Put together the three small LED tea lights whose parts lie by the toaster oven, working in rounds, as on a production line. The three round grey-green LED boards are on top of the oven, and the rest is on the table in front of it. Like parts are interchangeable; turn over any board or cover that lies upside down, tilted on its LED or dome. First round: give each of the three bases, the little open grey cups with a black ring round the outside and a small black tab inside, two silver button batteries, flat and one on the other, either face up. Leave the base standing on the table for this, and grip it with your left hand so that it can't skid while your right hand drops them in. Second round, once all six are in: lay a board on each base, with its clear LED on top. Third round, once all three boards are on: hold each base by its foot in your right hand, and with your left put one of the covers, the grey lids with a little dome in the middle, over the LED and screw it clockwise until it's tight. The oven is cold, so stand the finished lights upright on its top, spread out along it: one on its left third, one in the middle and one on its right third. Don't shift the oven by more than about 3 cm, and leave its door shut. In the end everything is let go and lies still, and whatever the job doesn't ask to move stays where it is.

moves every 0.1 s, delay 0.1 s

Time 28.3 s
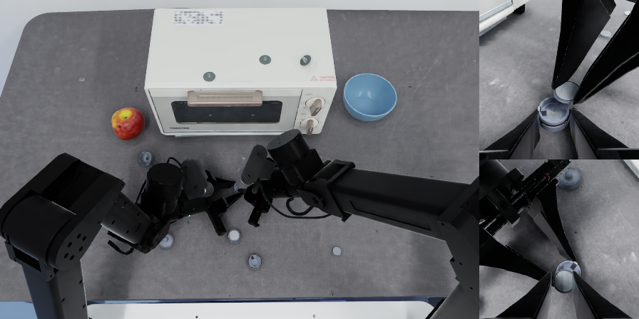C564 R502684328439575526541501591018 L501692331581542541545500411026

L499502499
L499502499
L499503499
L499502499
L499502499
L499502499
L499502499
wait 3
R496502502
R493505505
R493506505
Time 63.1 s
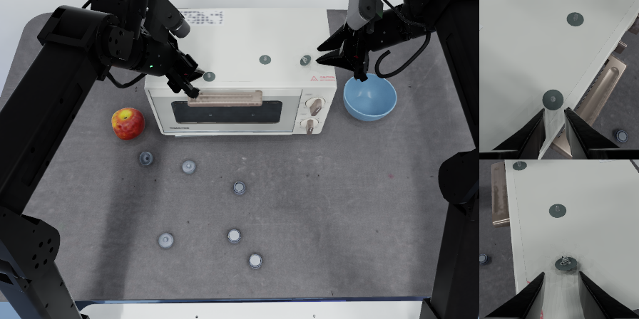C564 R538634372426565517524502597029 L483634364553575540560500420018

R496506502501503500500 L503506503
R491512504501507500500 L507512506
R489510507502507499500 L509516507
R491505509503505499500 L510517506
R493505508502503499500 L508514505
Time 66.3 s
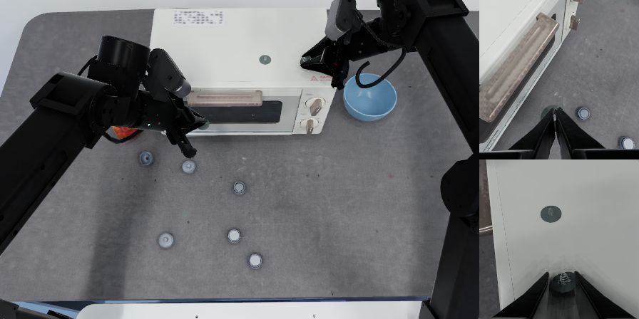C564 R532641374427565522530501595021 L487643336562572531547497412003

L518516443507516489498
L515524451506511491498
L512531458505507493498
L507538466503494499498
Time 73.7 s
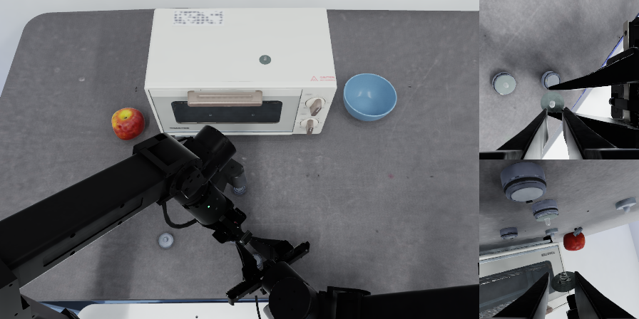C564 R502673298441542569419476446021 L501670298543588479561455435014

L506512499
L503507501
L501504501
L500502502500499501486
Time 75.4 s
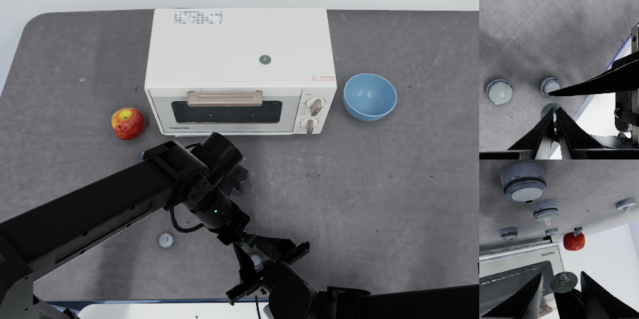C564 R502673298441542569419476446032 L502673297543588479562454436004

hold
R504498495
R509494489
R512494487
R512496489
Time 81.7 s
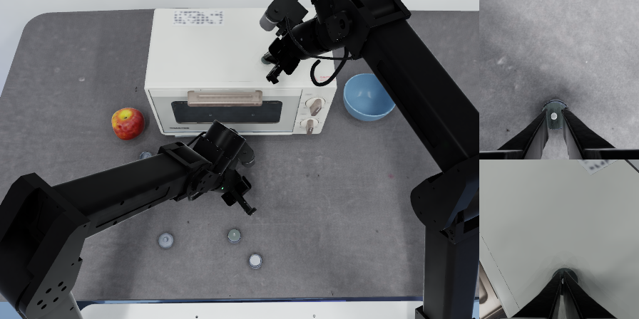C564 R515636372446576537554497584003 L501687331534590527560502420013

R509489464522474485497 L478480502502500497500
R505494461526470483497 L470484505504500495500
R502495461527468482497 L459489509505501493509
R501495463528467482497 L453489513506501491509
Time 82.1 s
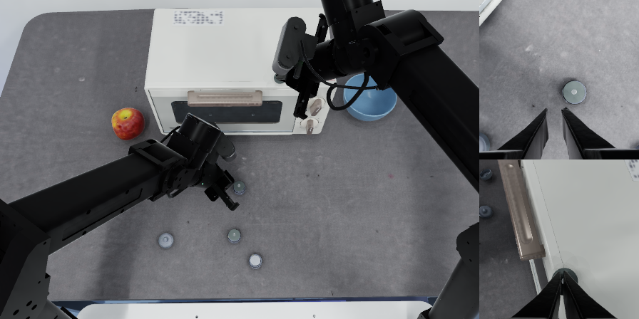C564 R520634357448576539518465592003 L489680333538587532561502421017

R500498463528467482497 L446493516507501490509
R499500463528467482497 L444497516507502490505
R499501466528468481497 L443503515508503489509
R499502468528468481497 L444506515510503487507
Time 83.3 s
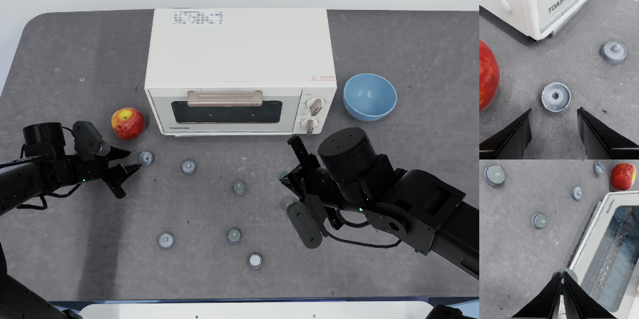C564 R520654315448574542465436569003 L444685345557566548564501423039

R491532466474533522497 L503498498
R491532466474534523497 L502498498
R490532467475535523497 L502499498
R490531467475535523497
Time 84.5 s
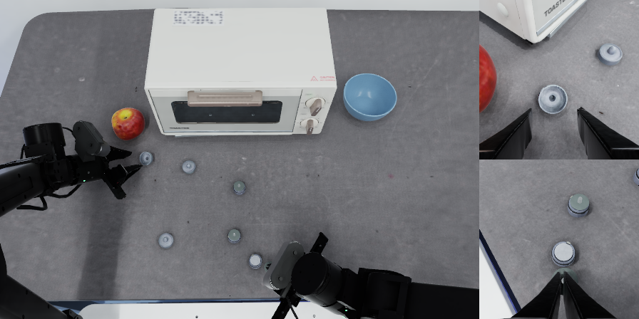C564 R515682286446575538556499583003 L444684345559565548563500422039

R497496502
R497496502
R498496501
R499497501
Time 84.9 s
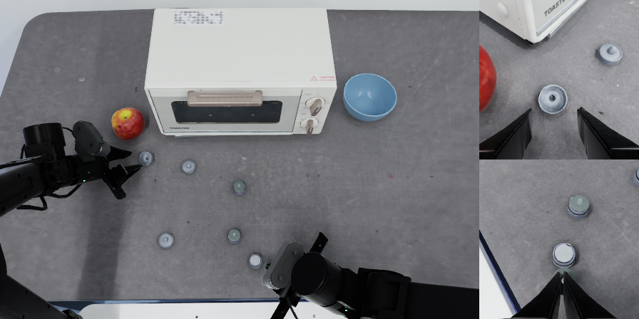C564 R515682286445575538556499583003 L444684345559565548563500422039

hold
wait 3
R494503504 L502502502498496502500
R488506508 L504504503496491504500
R485507510 L504507506494485508500
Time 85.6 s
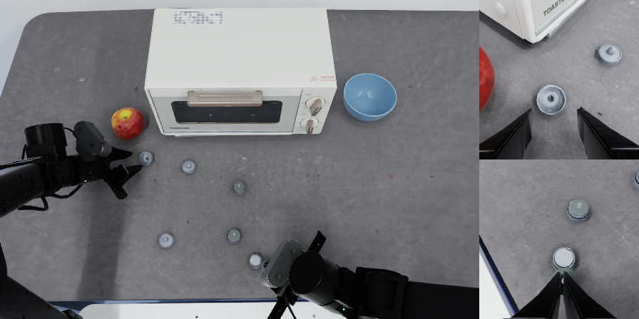C564 R513682288446574538557499582003 L445685345557566548565500424039

R486506509 L502509507492481509500
R490506506 L502510509495486506500
R493507503 L503511510498492503500
R497505501 L503511510500496502500
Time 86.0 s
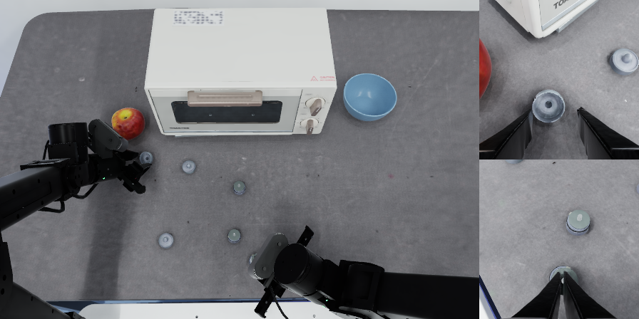C564 R509685291446575539558499582003 L448689346544574551576499435039

R499502500 L504510510500497502500
L501505508
L499501505
L497499504501499501485
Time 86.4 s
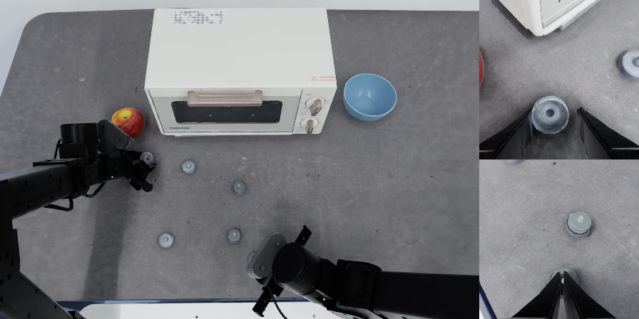C564 R508686291445574539558499582003 L450691348543575550577499436039

L498500504501499501485
L498500503501499501492
L498500503501499501494
L498500502501499501494
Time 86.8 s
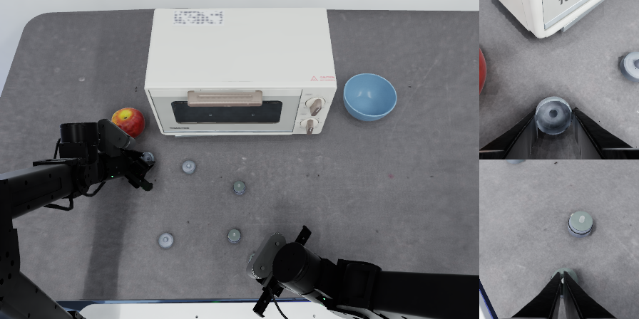C564 R508686291445574538557499582003 L449691348542575551577500436030

L499500501500499500495
L499500501500499500505
hold
hold
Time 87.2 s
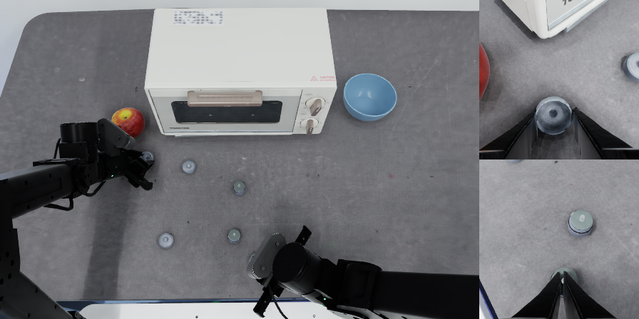C564 R508686291445574538557499582003 L449691349542575552577501437030

hold
hold
R500500500500500500514 L498491497
R500500500500500500511 L495482494
R502490501500500500507 L503475490503499500500
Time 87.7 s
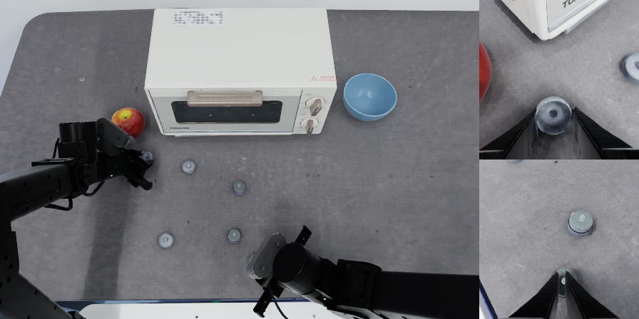C564 R508686291445574538557499582013 L448688348541575552578501437030

R504480502 L511473486506497500500
R504473508491500500500 L524470485511494499500
R505472513481501499500 L531466488515491498500
R506469518472501500500 L541456488519488492500
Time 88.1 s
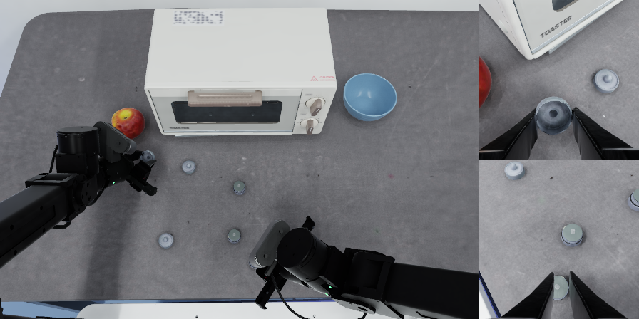C564 R509677294445576535558505581013 L454678343538569561580508441030

R506468520468501502500 L545449486522485486500
R506465522464502505500 L546446486521485479500
R505462522462503507500 L544446487520486475500
R505459523461505510500 L538452489517488470500
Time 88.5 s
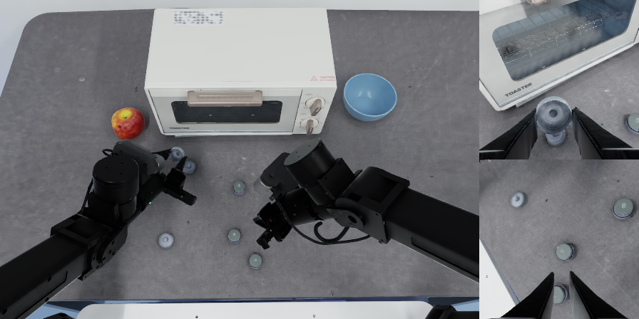C564 R509663306441581506561539569013 L473661336538543582589507455030

R505457523460506513500 L532456490516489466500
R504455524460508516505 L529457491514491462500
R503454524461510519505 L530456490512494459500
R502457520465510519500 L529456489508497457500
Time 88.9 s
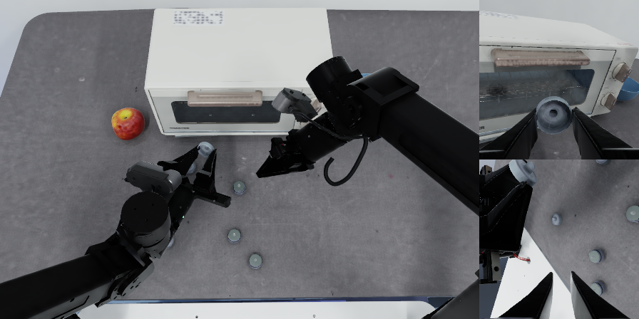C564 R511644322425561476555579529017 L490645332540506591589472463030

R501460519468510519500 L528457488505499457500
R498467515472510518500 L520465491504499466500
R496472513475510517500 L513476493502499476500
R491482508485506511500 L504488497501499488500
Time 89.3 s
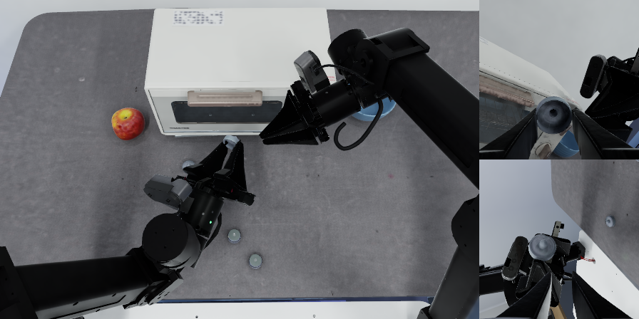C564 R511631330410533471537593492018 L500633328537484591570440461030

R487490504493502505500 L501495499500499495500
R490496500497500501500
R495497498
R499497498
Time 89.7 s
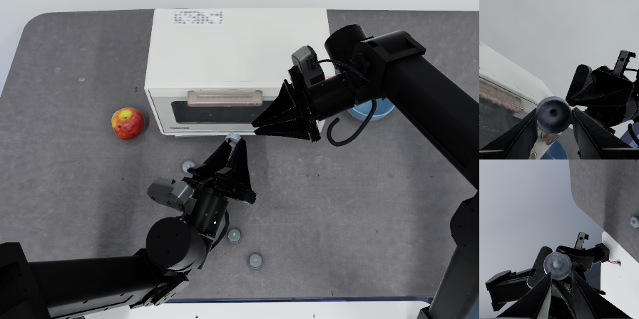C564 R507630331409529471534593486018 L500632328536482591567437461030

R499498498
R499498498
R499498498
R499498498
R500498498
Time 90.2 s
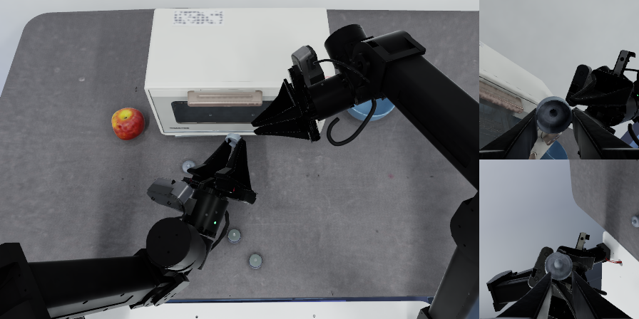C564 R507630331408528471533593485018 L500632328536482592567437461030

R500499499
hold
hold
hold
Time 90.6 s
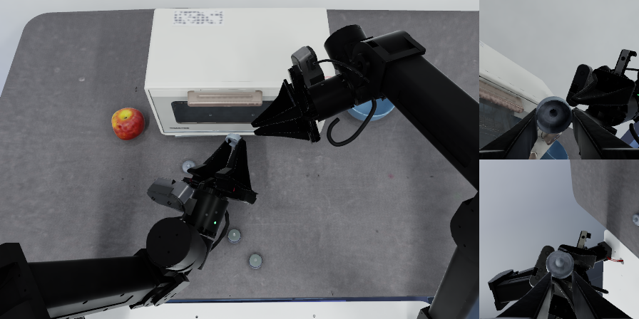C564 R507629331408528471533593485018 L500632328536482592567437461030

R492500499
R485501498
R483502498
R485504499
R492504501
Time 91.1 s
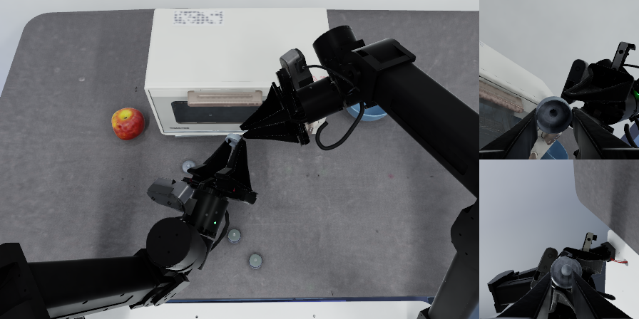C564 R502629329408527470532593485018 L500632328536482592567437461030

R497503502
R500503502500502499482
R500503502500502499482
R500502503501501499494
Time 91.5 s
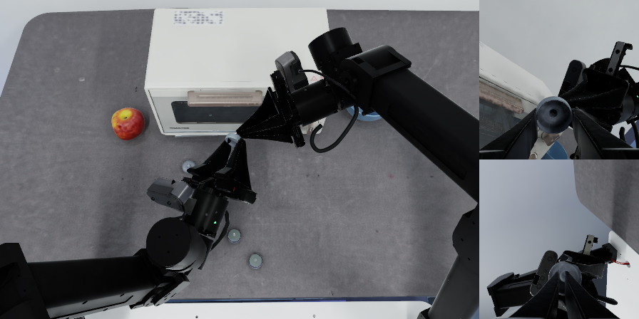C564 R501630329408527471532593484000 L500632328535482592567437462030

R500502501
hold
hold
hold
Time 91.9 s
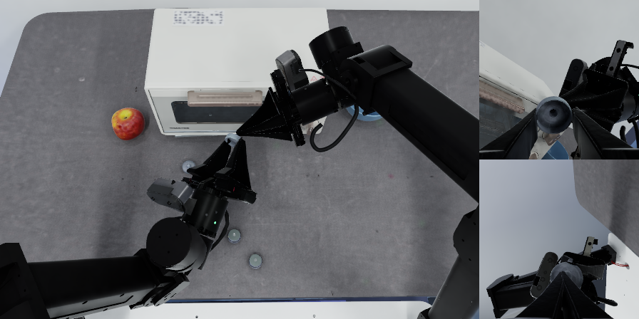C564 R501630329408527471533593485000 L500632328535482592567437462030

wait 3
R500500500500500500520
R500500500500500500520
R500500500500500500513
L498499501
L498499501
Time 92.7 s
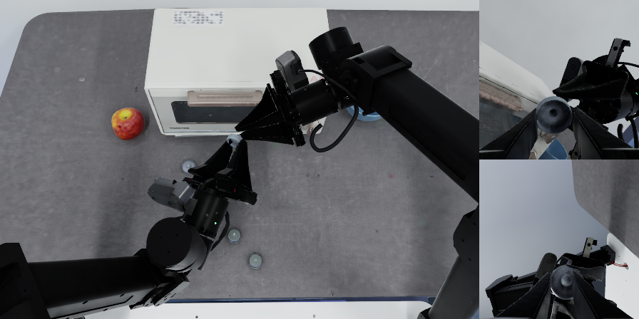C564 R501630329408528471533593485018 L501632328537482591567437461030

L498500501
L498501501
R509497503
R518495505
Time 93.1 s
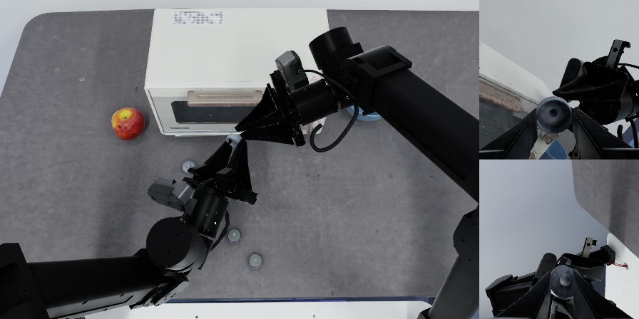C564 R501630329408528471533593485018 L500632328536482591567437461030

R521494506
R518493503
R510495500
R504496499
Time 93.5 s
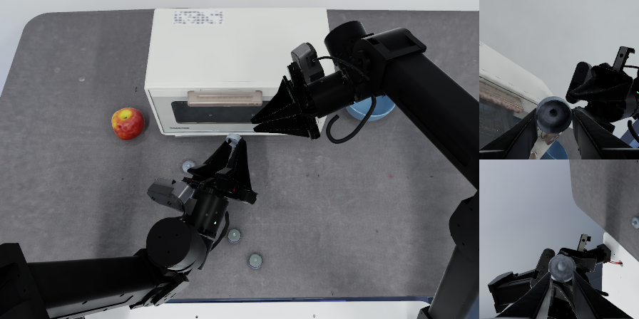C564 R508629332409529472534593485018 L500632328536482592567437461030

R501497499
R500497499
R500497499
R500497499
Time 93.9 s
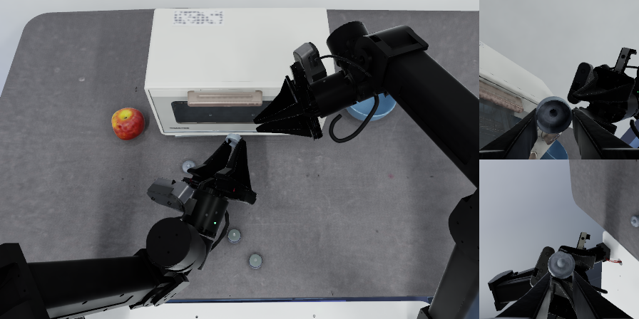C564 R508628332409528471534593485018 L500632328536482592567437461030

R500498499
hold
hold
hold
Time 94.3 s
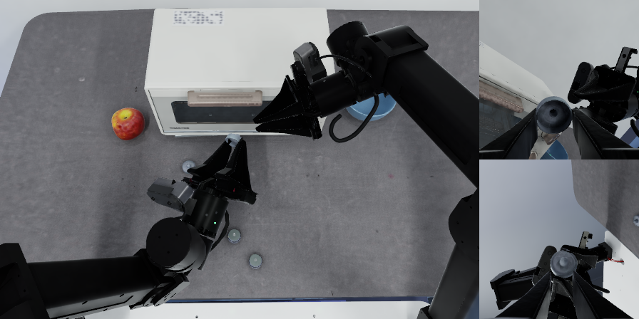C564 R508628332408528471533593485018 L500632328536482592567437461030

R492502497
R482505494
R479504495
R482504497
R491503501
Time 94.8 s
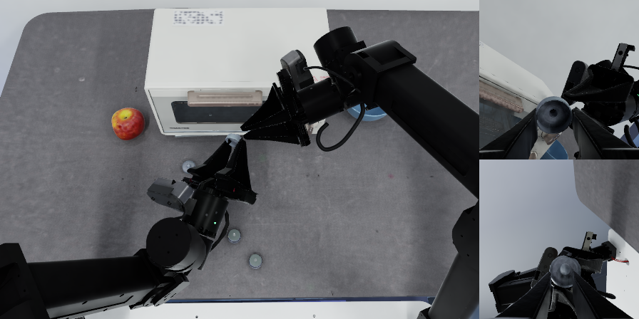C564 R502630328408526470532593484018 L500632328536482592567437461030

R496502502
R499501502501501499481
R499502502501501499481
R499502502502500499494
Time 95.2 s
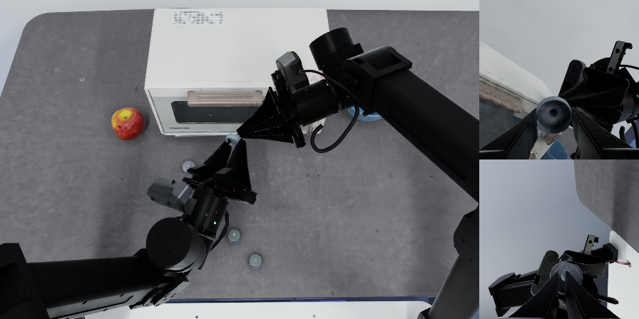C564 R501630329408526471532593483000 L500632328535482592567437461030

hold
hold
R500502501
R500502500
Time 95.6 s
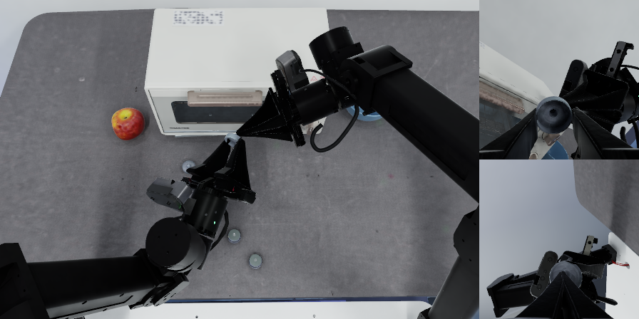C564 R501630329408527471533593485000 L500632328535482592567437461030

hold
hold
hold
R500500500500500500520
R500500500500500500520
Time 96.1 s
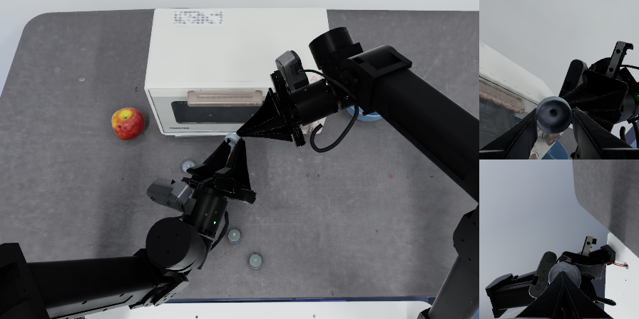C564 R501630329408528471533593485006 L500632328536482592567437461030

R500500500500500500513
hold
hold
hold
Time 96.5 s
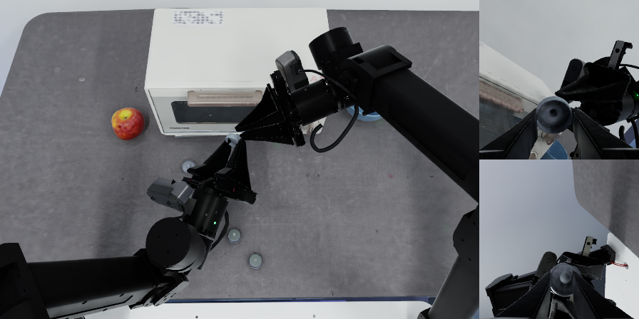C564 R501630329408528471533593485019 L500632328536482591567437461030

hold
R509498503
R517495505
R521494506
R519494503
R510495500
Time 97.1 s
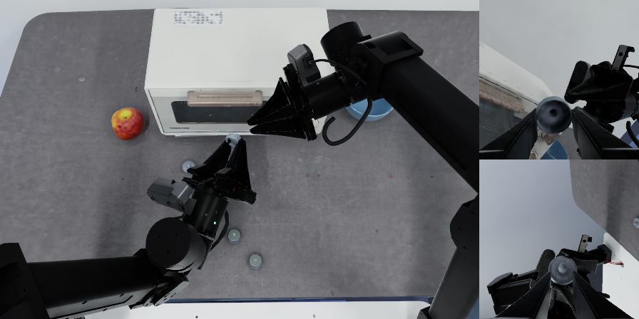C564 R506629331409529472534593485019 L500632328536482591567437461030

R504497499
R500497499
R500497499
R500497499
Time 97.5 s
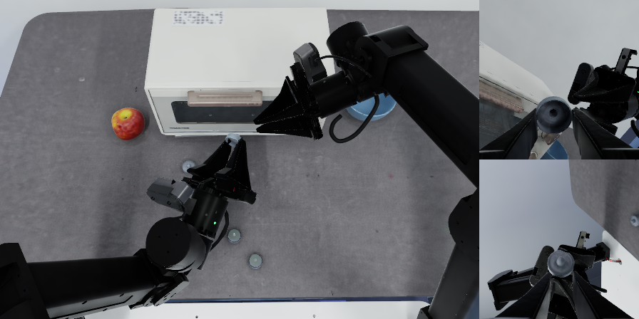C564 R508629331409529471534593486019 L500632328536482592567437461030

R500497500
R500498500
hold
hold
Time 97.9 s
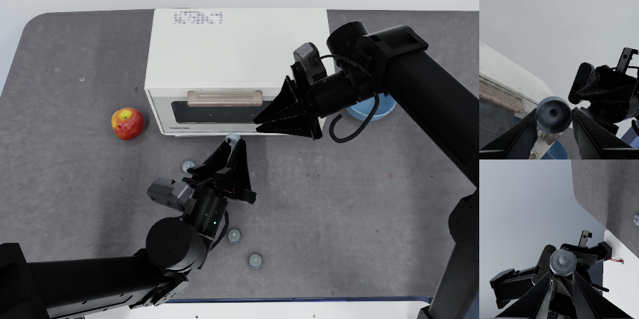C564 R508628331408528471533593485019 L500632328536482592567437461030

hold
R491502497
R481505494
R478505494
R481503496
